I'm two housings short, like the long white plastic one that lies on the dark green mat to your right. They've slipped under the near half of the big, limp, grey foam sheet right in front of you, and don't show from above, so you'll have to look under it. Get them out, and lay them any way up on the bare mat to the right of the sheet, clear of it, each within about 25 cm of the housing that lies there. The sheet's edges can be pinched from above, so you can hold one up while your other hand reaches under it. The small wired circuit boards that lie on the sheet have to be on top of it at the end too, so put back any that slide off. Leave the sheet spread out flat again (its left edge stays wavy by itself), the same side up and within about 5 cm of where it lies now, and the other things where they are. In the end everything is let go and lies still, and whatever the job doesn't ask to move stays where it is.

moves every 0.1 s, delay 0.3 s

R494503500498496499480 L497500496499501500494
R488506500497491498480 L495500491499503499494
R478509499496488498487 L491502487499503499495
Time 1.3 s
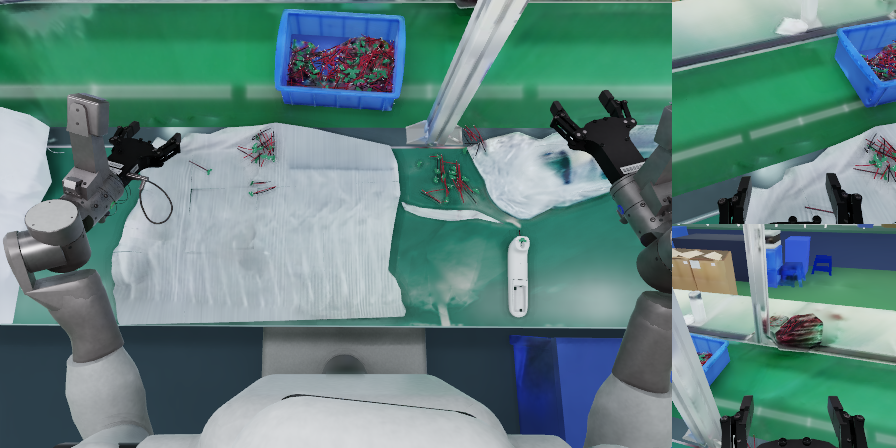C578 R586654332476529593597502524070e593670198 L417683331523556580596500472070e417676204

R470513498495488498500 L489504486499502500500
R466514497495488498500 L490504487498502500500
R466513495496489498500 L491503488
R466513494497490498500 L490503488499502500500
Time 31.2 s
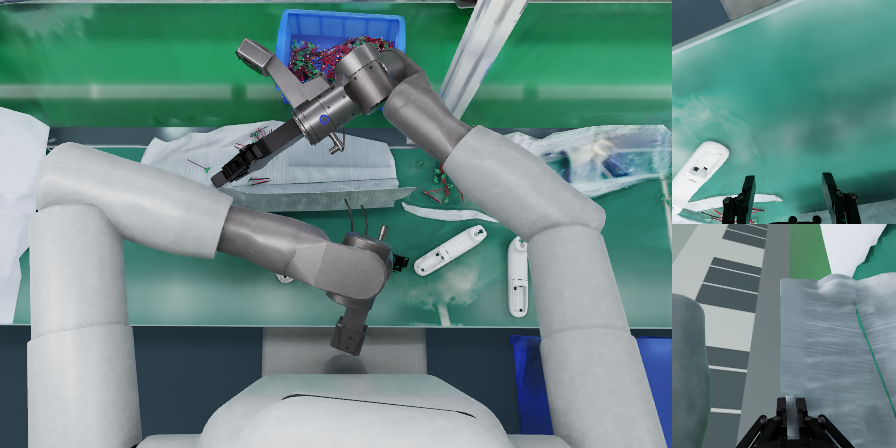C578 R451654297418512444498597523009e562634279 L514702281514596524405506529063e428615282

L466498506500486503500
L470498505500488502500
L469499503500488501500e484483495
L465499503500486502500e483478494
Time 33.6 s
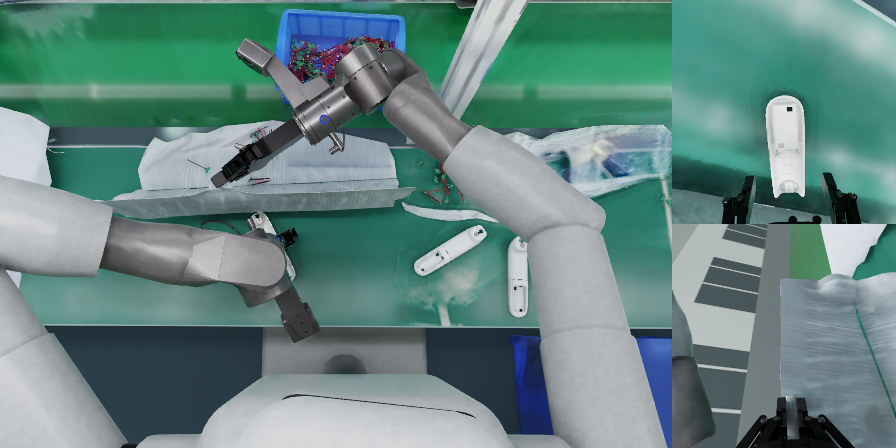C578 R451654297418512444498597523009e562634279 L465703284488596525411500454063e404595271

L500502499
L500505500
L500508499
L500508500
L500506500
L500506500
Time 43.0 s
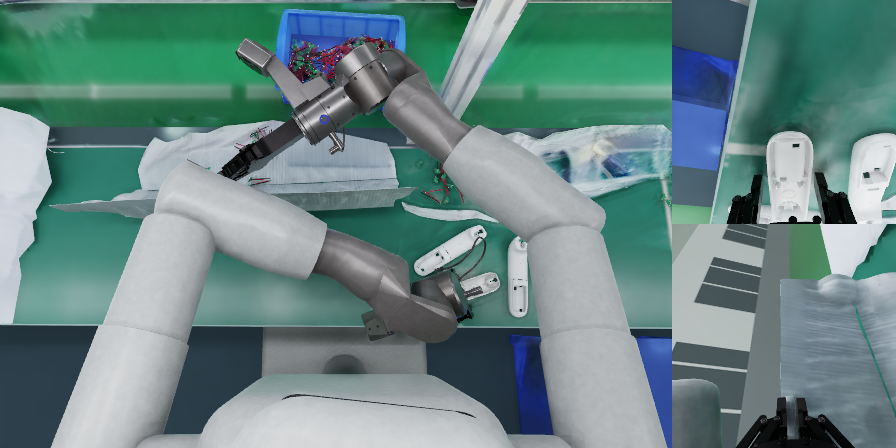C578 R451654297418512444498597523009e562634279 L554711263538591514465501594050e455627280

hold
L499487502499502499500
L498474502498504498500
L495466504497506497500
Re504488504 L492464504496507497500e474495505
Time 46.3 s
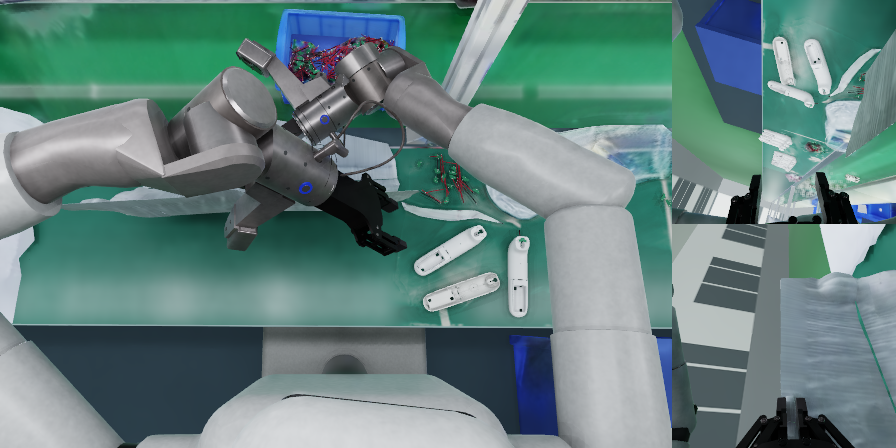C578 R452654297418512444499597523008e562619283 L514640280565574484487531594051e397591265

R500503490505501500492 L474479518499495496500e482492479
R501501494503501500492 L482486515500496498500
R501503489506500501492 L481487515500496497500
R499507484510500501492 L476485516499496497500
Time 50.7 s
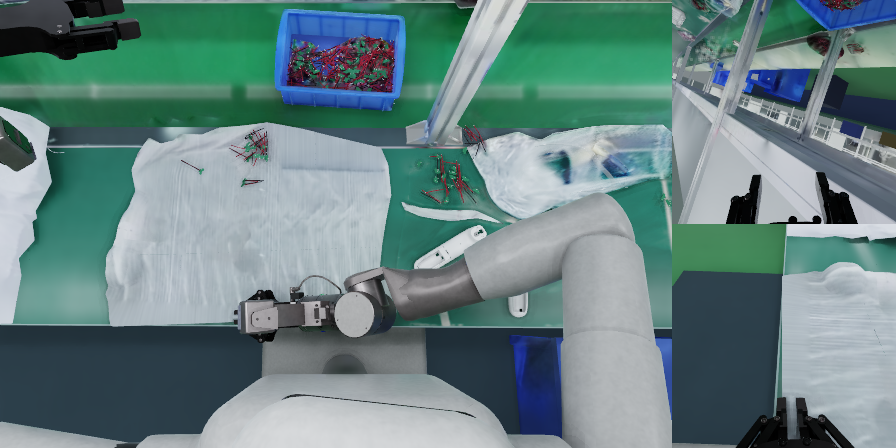C578 R450708251415553496496500600008e575637276 L442602328583535542446536576051e372600226

R502503497
R502503497
R502503497
R501502498
hold
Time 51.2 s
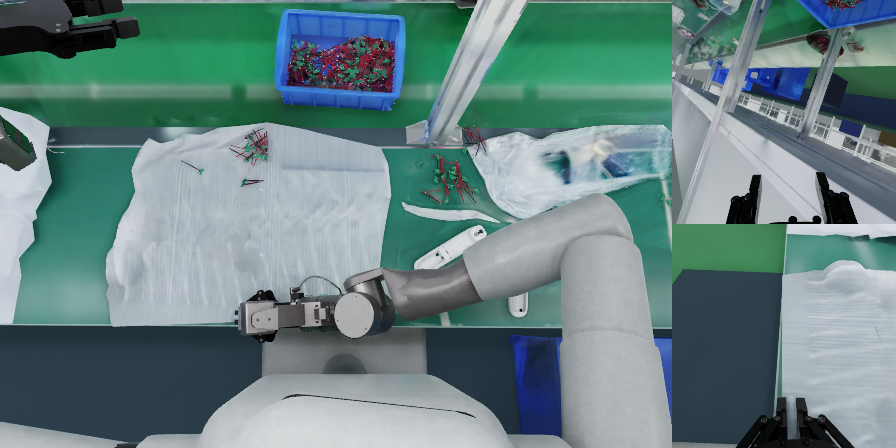C578 R450708251415553496495500600008e575638275 L442602328583535543446536576051e372600226

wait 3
R500500500500500500518
R500500500500500500518
R500500500500500500515
hold
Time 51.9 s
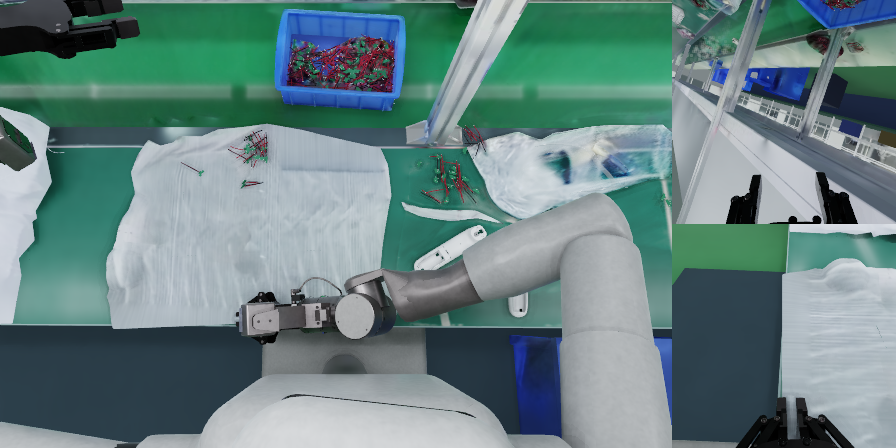C578 R450709250415553496495500600010e575638276 L442602328583535543446536576051e372600226

hold
hold
hold
R501487505
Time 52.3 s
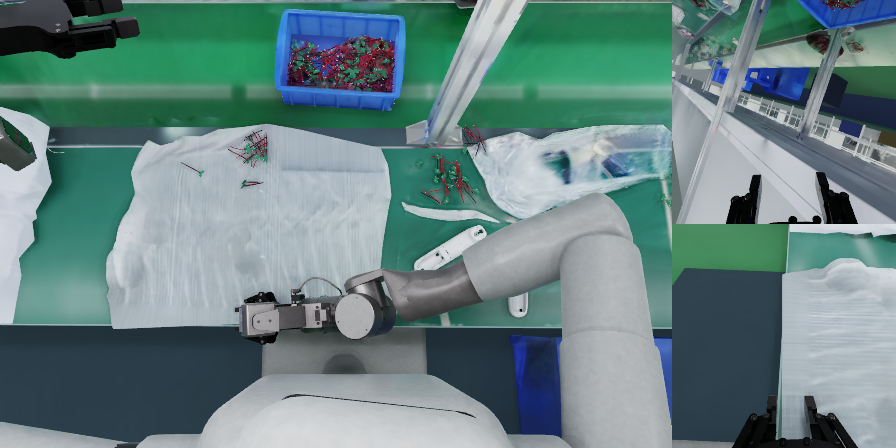C578 R450709250415553496495500600025e575637276 L442602328583535543446536576051e372600226

R502475510
R503463526
R505459537
R506458547e521476500
R506460548e520480498
R506460547
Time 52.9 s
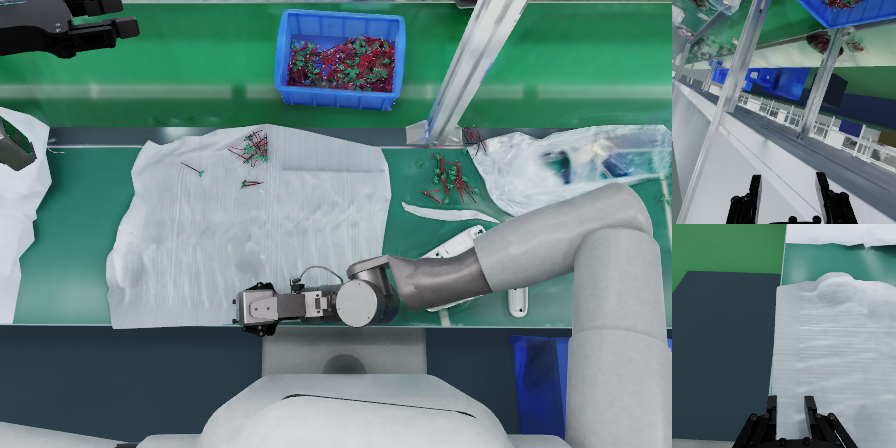C578 R451699256416553494494501600025e578631277 L442602328583535543446536576051e372600226

R505458546
R503473529
R501489513
hold
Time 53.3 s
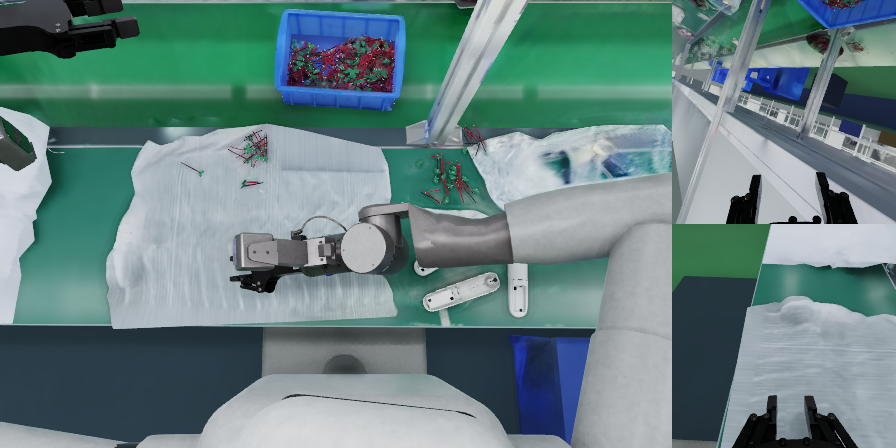C578 R453684273416553494494501600025e585622278 L442602328583535543446536576051e372600226

hold
hold
hold
hold
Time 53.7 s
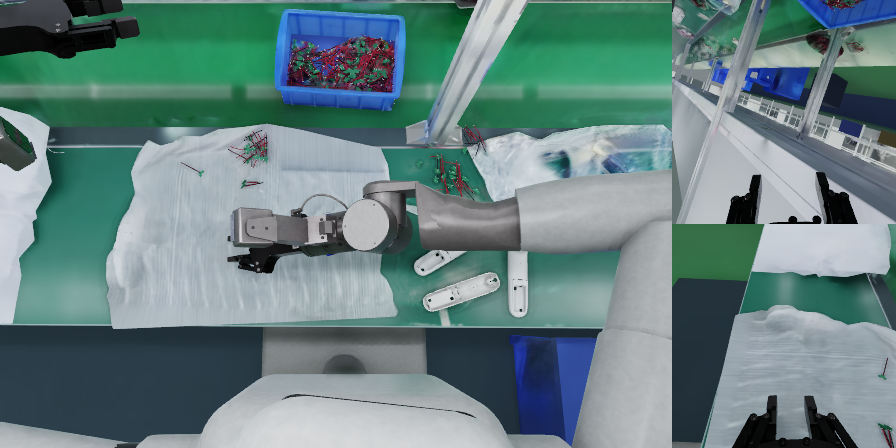C578 R453679278415553496495500600025e586619278 L442602328583535543446536576051e372600226

hold
hold
hold
hold
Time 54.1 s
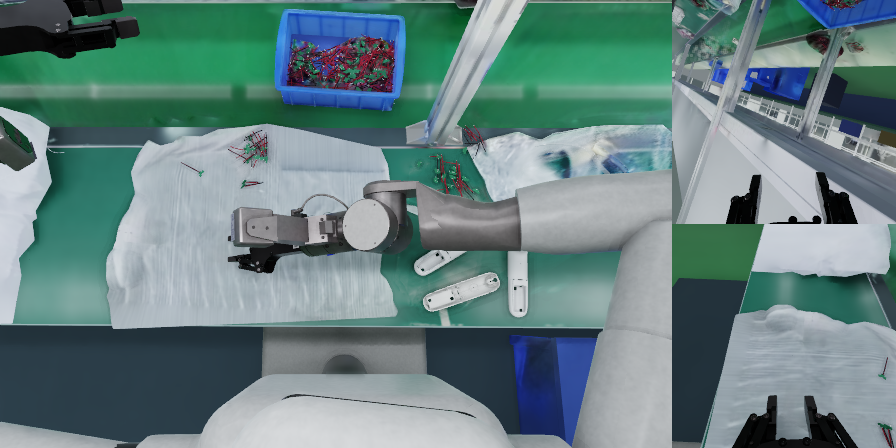C578 R453679278415553496495500600025e586619278 L442602328583535543446536576051e372600226

hold
hold
hold
hold
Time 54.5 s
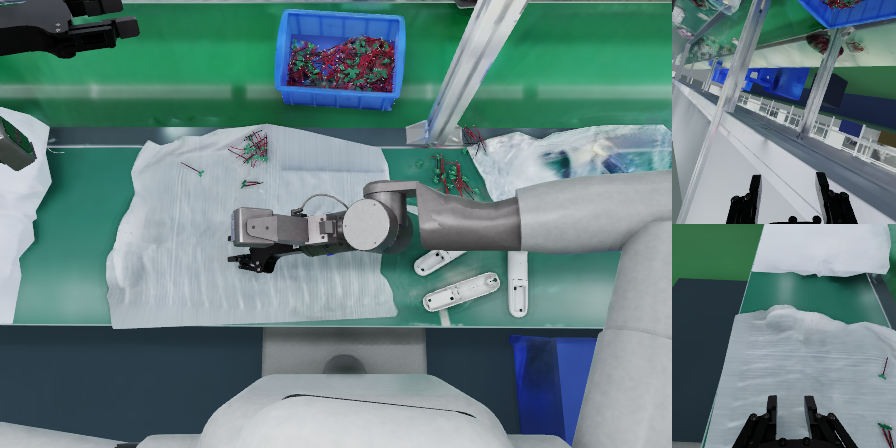C578 R453679278415553496495500600025e586619278 L442602328583535543446536576051e372600226

done
